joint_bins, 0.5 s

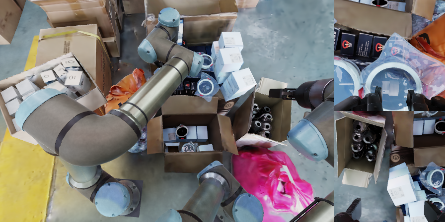R joints 44 -127 110 -96 -71 -41, 375 -323 726, 48 -3 -87, 1 100 -3, 88. L joints 62 -73 87 -107 -88 -44, 612 91 509, 5 2 -100, -29 96 0, 34. Camera 49 55 1268, 40 3 -92, 8 -100 1

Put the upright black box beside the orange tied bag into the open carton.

128 128 128 128 128 128 255 121 111 129 137 135 121 126
